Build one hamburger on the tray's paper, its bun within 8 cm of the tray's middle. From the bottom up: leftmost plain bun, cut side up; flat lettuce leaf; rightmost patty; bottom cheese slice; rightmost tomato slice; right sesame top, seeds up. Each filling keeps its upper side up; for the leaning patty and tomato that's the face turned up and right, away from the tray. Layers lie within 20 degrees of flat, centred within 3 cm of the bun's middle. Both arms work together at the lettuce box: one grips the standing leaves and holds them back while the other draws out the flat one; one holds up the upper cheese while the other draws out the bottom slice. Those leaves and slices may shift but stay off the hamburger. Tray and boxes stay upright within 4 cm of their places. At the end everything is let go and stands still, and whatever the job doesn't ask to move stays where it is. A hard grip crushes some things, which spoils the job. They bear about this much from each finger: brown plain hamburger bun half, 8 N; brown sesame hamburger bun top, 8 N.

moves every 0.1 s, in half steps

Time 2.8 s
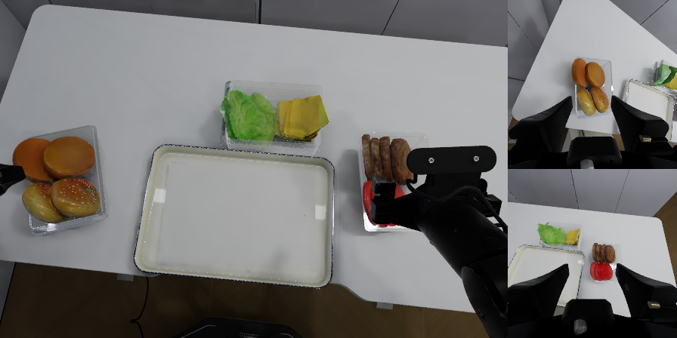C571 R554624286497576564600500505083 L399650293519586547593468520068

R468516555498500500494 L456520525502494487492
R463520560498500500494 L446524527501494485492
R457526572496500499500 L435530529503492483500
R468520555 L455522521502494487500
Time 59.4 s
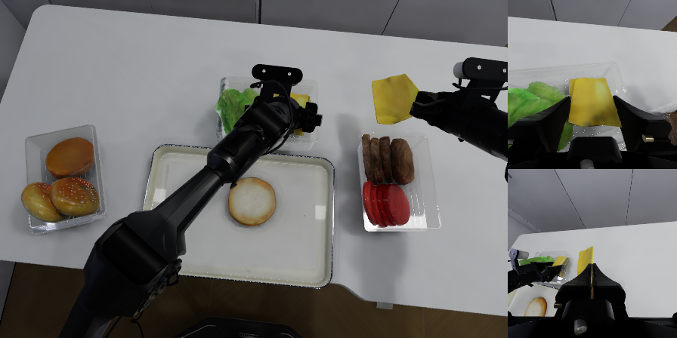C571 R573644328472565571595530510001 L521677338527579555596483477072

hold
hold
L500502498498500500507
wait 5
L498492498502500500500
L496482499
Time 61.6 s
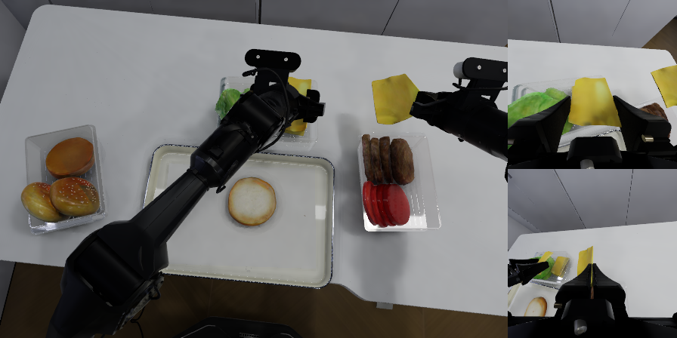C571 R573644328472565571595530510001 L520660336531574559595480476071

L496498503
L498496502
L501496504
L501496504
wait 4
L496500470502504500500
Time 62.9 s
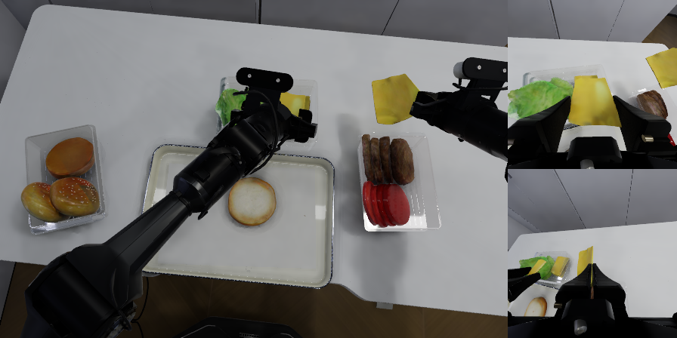C571 R573644328472565571595530510001 L516659326532573560594482472071

L482506428502508502500
L476510423502508502500
L461514438498508502500
L445520452496508503500
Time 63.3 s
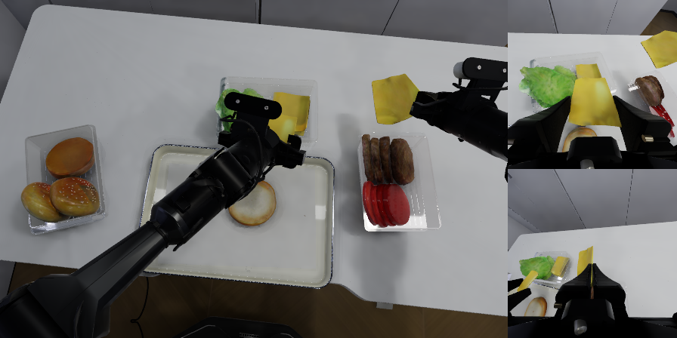C571 R573644328472565571595530510001 L512659317534573560593483468071

L433524462495510503500
L423528471492508502500
L420528475492506502500
L420528475492506502500
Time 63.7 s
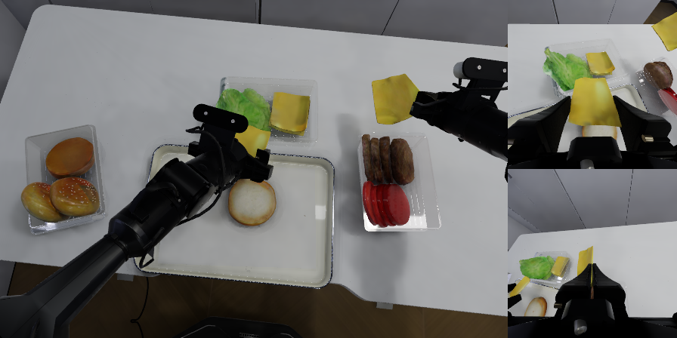C571 R573644328472565571595530510001 L498663311535575556592484463071

L445522480494506501500
L445522480494506501500
L438524478494506501500
L424528476493506504500
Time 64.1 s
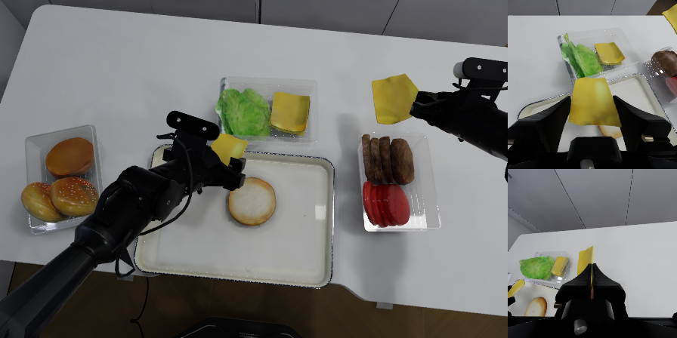C571 R573644328472565571595530510001 L487665308536577552590484461071

L443522481494506501500
L447528480494506501500
L442538475492506502500
L436544474490506502500
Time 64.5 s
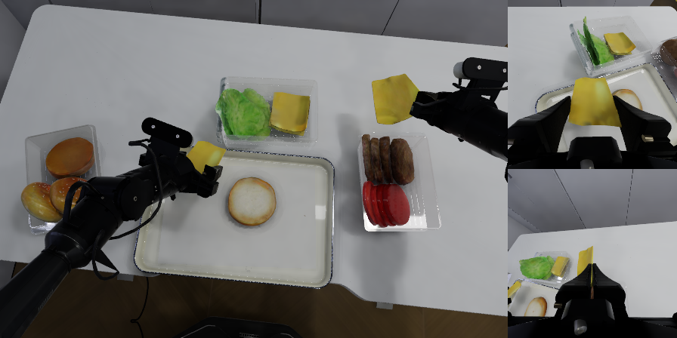C571 R573644328472565571595530510001 L476669306537578550589484458071

L455532480492504500500
L476536482494504499500
L488544482494502499500
L490548482
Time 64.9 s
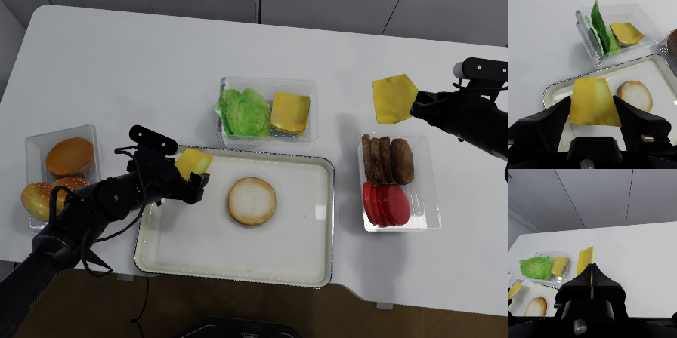C571 R573644328472565571595530510001 L472673304538579549589484456071

L487546488
L490544490
L492540491494500499500
L494536491494500499500
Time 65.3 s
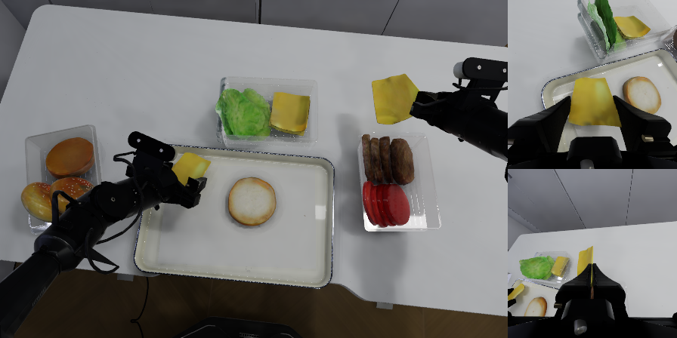C571 R573644328472565571595530510001 L470678304538578549588485456071

L496534491494498499500
L498534492494498499500
L500534492493498497500
L502534489493500497500
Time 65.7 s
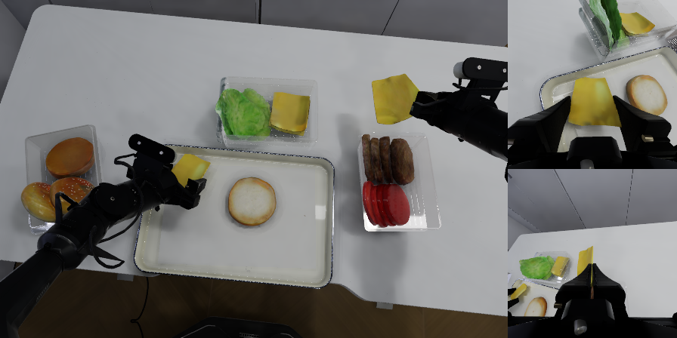C571 R573644328472565571595530510001 L469680304538578549588484456071

L500528490494500499500
L500522490494498499500
L500518490492498500500
L502518489491498498500
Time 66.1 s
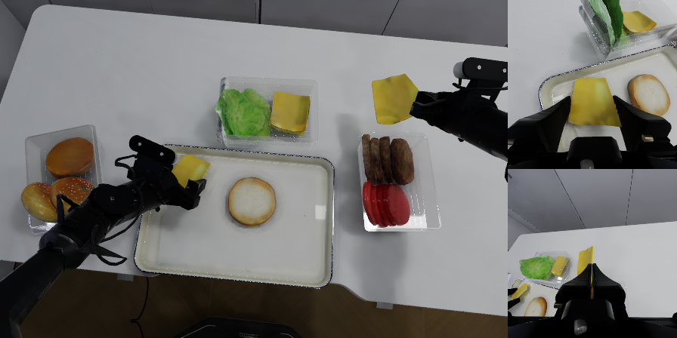C571 R573644328472565571595530510001 L469681304538578550588485456071

L502518489491500498500
L502518489492500500500
L502514489494500499500
L502510491
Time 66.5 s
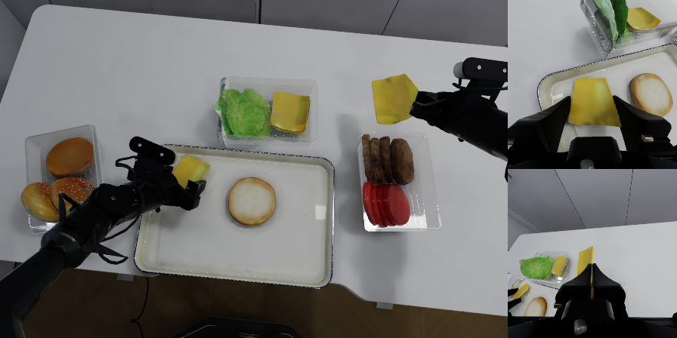C571 R573644328472565571595530510001 L469683303538579549589484457071

L504506491
L503504495
hold
hold
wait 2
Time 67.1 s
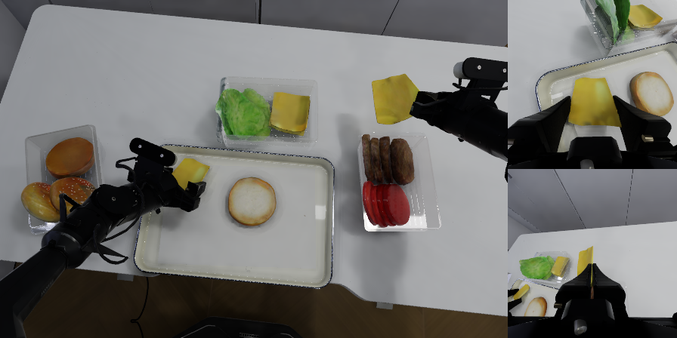C571 R573644328472565571595530510001 L469683303538579548589484457071

L502498500500500500514
L500498500500500500513
L500498500500500500507
hold
